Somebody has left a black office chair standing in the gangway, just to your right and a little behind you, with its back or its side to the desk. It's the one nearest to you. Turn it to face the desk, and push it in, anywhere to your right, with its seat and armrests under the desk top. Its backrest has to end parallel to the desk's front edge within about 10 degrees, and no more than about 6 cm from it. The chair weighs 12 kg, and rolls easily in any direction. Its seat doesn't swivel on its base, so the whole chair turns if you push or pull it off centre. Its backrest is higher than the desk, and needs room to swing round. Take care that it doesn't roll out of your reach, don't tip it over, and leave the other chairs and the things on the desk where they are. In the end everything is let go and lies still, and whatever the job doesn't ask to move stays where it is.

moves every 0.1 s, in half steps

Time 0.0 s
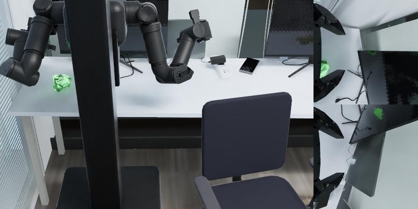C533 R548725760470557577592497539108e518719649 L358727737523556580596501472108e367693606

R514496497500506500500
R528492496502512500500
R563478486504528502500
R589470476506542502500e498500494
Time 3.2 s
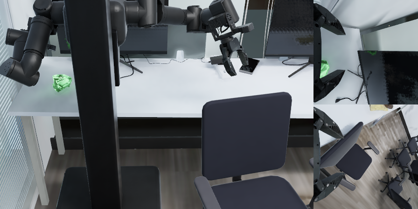C533 R597702614542585469441500419108e552671707 L358727737523556580596501472108e367693606

hold
hold
hold
R500500504500506500500
R501502508502512500500
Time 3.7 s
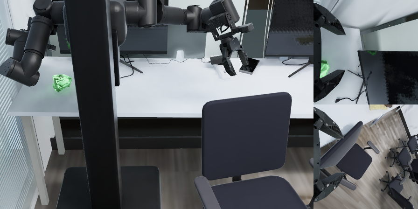C533 R596702615541585468439500421108e552671707 L358727737523556580596501472108e367693606

R505506518504526500500
R506510526504538502500
R512510533506546500500
R512510533506552500500e503444520
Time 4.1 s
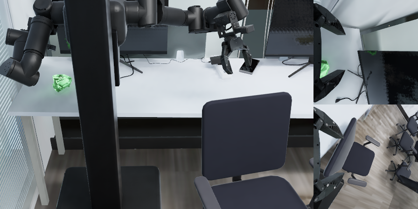C533 R597705620530587461419502442108e553670706 L358727737523556580596501472108e367693606

R510510529504552500500e485414549
R509514545510566497500e463376579
R510516559514580497500e448346588
R509514570518598493500e443332582
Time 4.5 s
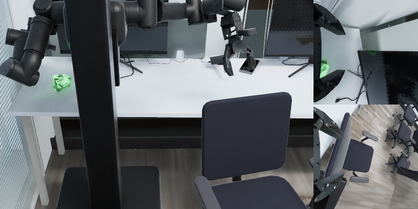C533 R599708620524586455412500453108e551661712 L358727737523556580596501472108e367693606

R499514576521616491500e444334568
R484518585527634488500e451348551
R464532597535644488500e462370535
R449546610543648487500e477398518
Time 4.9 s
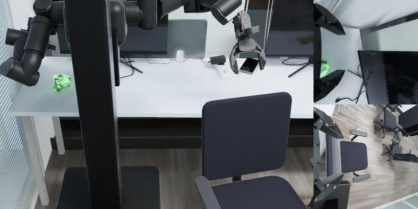C533 R605707619513582444401509489108e547648717 L358727737523556580596501472108e367693606

R444562616547642489500e492430503
R452572615545622489500e507464489
R470568592534598492500e519492481
R488552555518574493500
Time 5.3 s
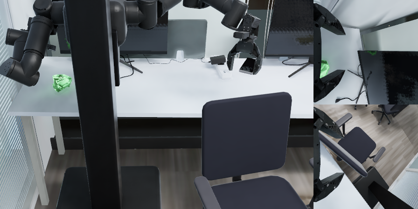C533 R599716634486592463422512561108e549642715 L358727737523556580596501472108e367693606

R502538524506558494500
R503530512502554494500
R503532508502554494500
R502532506500554494500e539506449
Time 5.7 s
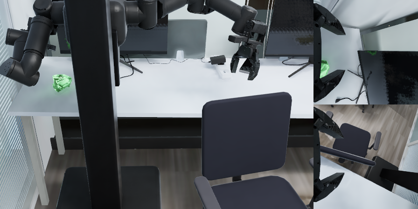C533 R598722637477593472455515588108e555646708 L358727737523556580596501472108e367693606

R502528504500544494500e533496452
R503526510504536496500
R502518506502524498500
R502510502500514498500
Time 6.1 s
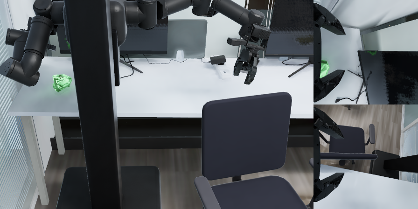C533 R599726638474594478477516596108e560647701 L358727737523556580596501472108e367693606

R500506504e505488490
R500504502e504486494
R500504506
hold
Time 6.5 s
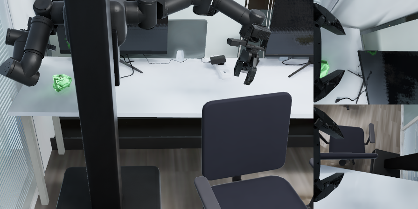C533 R599727638474594479479516596108e561645700 L358727737523556580596501472108e367693606

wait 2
R500508498
R500518494
R497540488500502500500
R497558482500504500500
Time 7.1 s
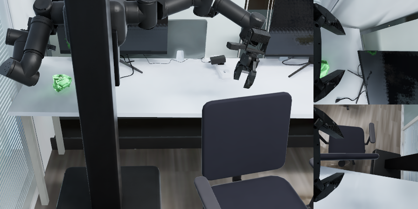C533 R599732636474594479479516596108e562647698 L358727737523556580596501472108e367693606

R495566482502504502494
R495566482502504502494
R495566486500502500487
R493566486500500500487
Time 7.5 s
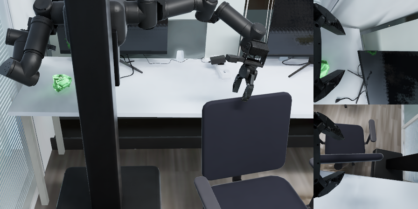C533 R598746632473594479481516597099e565652692 L358727737523556580596501472108e367693606

R493556492502500500487
R495546492502500500487
R498530496502500500487
R498520500502500500487
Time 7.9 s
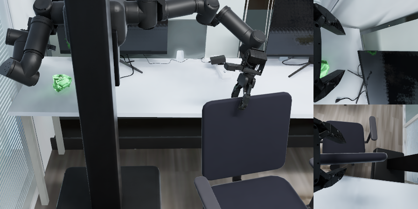C533 R597753631473594480481516597082e566654688 L358727737523556580596501472108e367693606

R500510500500500500487
R502504502500500500487
R500502500500500500487
R500500500500500500487
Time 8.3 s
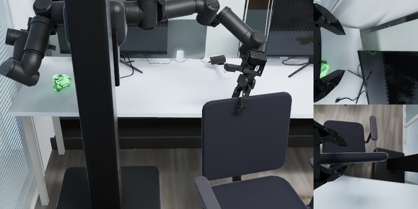C533 R597754631473594480481516597065e566654688 L358727737523556580596501472108e367693606

R500500500500500500487
R500500500500500500487
R500500500500500500487
R500500500500500500487
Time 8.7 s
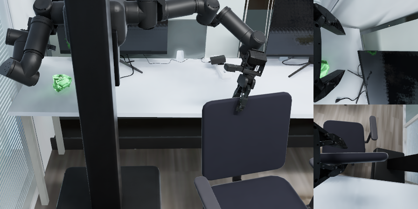C533 R597754631473594480481516597049e566654688 L358727737523556580596501472108e367693606

R500500500500500500487
R500500500500500500487
R500500500500500500487
R500500500500500500487
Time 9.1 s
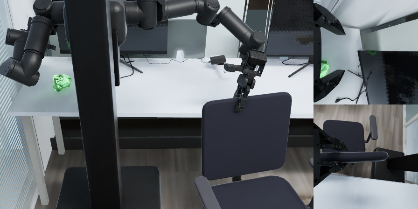C533 R597755631473594480481515597034e566654688 L358727737523556580596501472108e367693606

R500500496498500500487
R500500496498500500487
R500500498500500500494
R500500498500500500494
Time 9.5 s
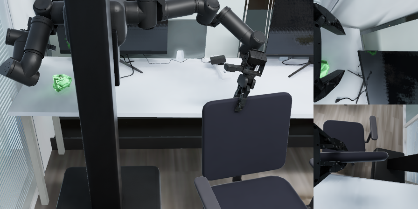C533 R597755631473594480481516597033e566654688 L358727737523556580596501472108e367693606

R500500498500500500494
R498498498500500500505
R498498496
R497496492500496502500
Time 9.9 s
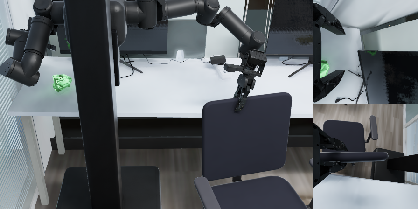C533 R597755631473594480480515597033e566654688 L358727737523556580596501472108e367693606

R495496490498492504500
R495496484496488504500
R495494480496486506500
R495494478496484506500
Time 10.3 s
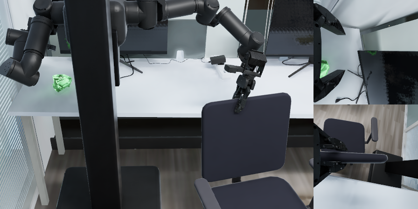C533 R596754628472593477472515595034e566654689 L358727737523556580596501472108e367693606

R494494476496480506500
R492492470495476508500
R492492466495474508500
R492492464493472509505
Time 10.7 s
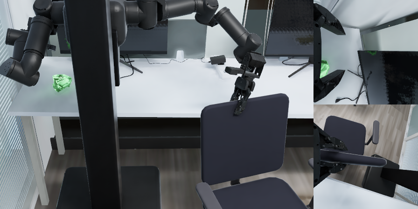C533 R593754623471591472457514589037e565654691 L358727737523556580596501472108e367693606

R491490460491470511500
R493490460489470511505
R493490460489468509500
R493490460489468509505
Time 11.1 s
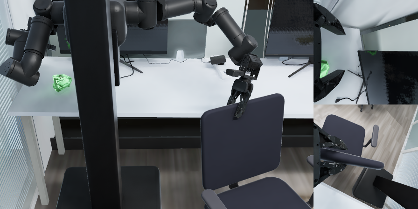C533 R590754616471588462439514578042e563654694 L358727737523556580596501472108e367693606

R493490462489468509500
R493490462489468509505
R491492460489470509500
R491492460488470507505
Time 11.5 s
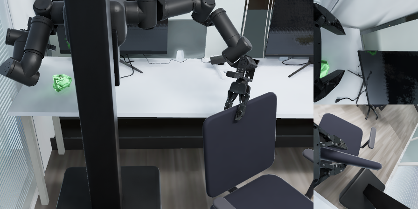C533 R588753608476584451424515563045e562655697 L358727737523556580596501472108e367693606

R487494459488470507500
R483494459488472507500
R479494457488472507500
R475496454488474507505e487522517
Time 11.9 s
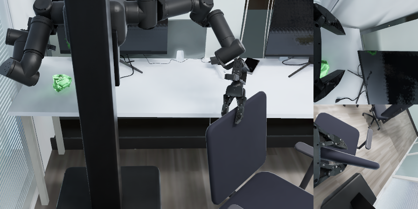C533 R585753599484579441412516545047e560657700 L358727737523556580596501472108e367693606

R471496452489474509500e489526513
R466498446488476507500
R462498444488476505500
R462500444492476505500
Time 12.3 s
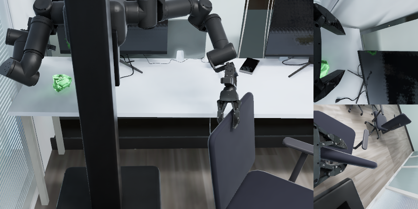C533 R580752588494574433405517527048e559661700 L358727737523556580596501472108e367693606

R464500444494476506500
R470500446496476504500
R475502450498474502500
R481502455498474502500
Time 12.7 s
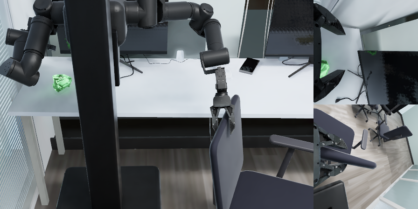C533 R575752577506572431402516508048e560666696 L358727737523556580596501472108e367693606

R487502457498472502505
R495502462500472500500
R500502466500474500500
R504502472500476500500e500534474
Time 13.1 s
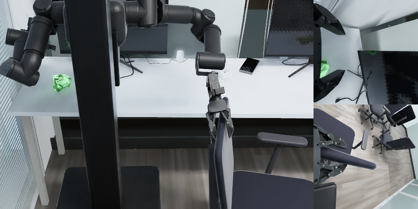C533 R573752569519572433402515489050e562671690 L358727737523556580596501472108e367693606

R509502477502478500500e498532476
R511502483500480500500
R515502485500482500505
R515502489500484500500
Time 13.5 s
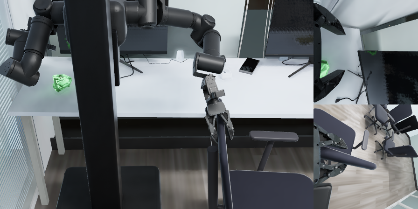C533 R574752565527572436404515477050e562675686 L358727737523556580596501472108e367693606

R516502493500488500500
R512502497500492500500
R510502499
R508502501
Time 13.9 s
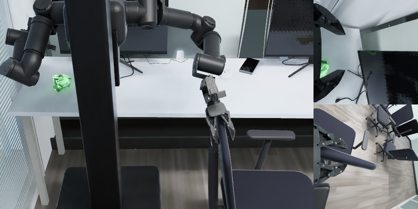C533 R575752564529572437405515473050e562676684 L358727737523556580596501472108e367693606

R508502501
R508502501
R508502503
R506502504
R506502502
R506502502
R506502504
R504502502
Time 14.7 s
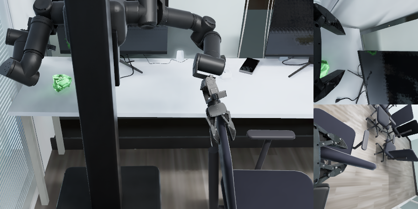C533 R576752564530572437405515472050e562676684 L358727737523556580596501472108e367693606

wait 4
R502502502500498500500
R504502502500496500500
R508502501500492500500
R510500501500490500500
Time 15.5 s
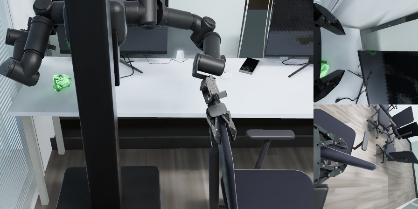C533 R577752564532572438406515469052e562677683 L358727737523556580596501472108e367693606

R514500501500488500506
R518500499500486500500
R522500497500482500500
R524500496500480500500
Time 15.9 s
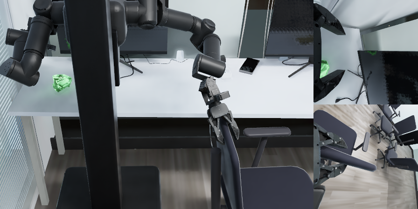C533 R581752564539572443410516459054e561679681 L358727737523556580596501472108e367693606

R528500496500476500506
R532500496500474500500
R538500497500472500500
R542500499498470502506
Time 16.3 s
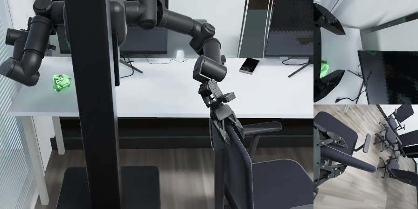C533 R588752564549572452420516442057e561683677 L358727737523556580596501472108e367693606

R548500501498470502500
R550498505498472500500
R555498510500474500500e489526483
R557498512498474502500e489526485
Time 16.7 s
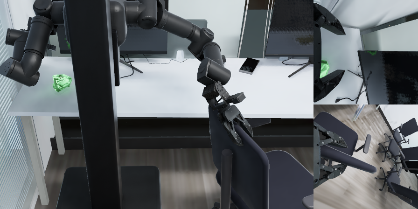C533 R600752566558572463433516427057e559687674 L358727737523556580596501472108e367693606

R559498518498472502500
R560498522498472500500
R558498526498472500506
R556498528500472500500
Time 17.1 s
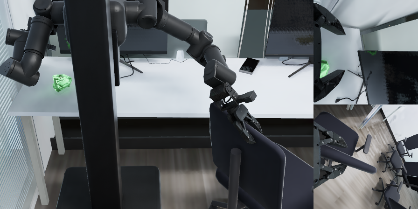C533 R612752571564572475449516415059e558689671 L358727737523556580596501472108e367693606

R552498531500472500500
R550498533498474500500
R546498535498474500500
R547498539498474502500e489518491
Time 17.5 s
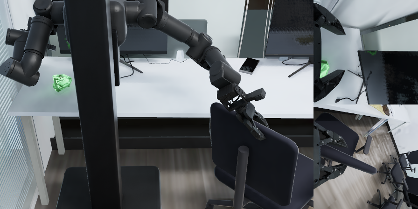C533 R622752579568572488466516407060e557691669 L358727737523556580596501472108e367693606

R545498543498472502500e487518493
R545498545498472500506
R541498549498472500500
R540498551498472500500
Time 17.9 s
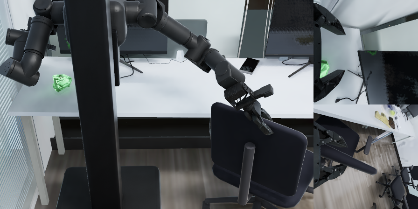C533 R631752589569573501485516402061e555694668 L358727737523556580596501472108e367693606

R538498552498472500500
R538498554498474500500
R536498556498474500500
R534498558500474500500
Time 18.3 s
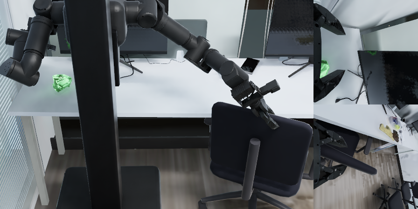C533 R639752601567573514503516401061e555694668 L358727737523556580596501472108e367693606

R534498560500472500500
R534498562498472500500e492512495
R532496566498474500500e492512499
R531498568498474500500
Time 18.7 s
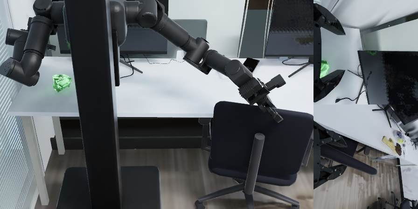C533 R645752614563573526522516404062e554696668 L358727737523556580596501472108e367693606

R531498568498476500500
R530498566498478500506
R526498564500482500500
R524498561500484500500
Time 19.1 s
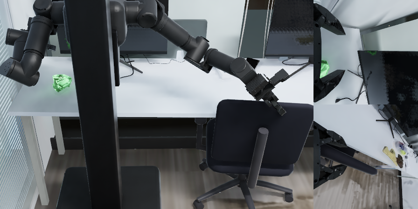C533 R651753628559573535536516408061e554695669 L358727737523556580596501472108e367693606

R521496551498486500500
R519496545498488500500
R514496533498492500500
R512496527498494500500
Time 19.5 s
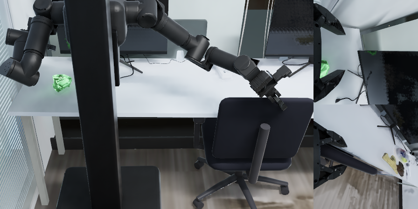C533 R654753637555573540543516411061e555694670 L358727737523556580596501472108e367693606

R509496515
R509496507
R506496502e498504496
R504496498e496506494
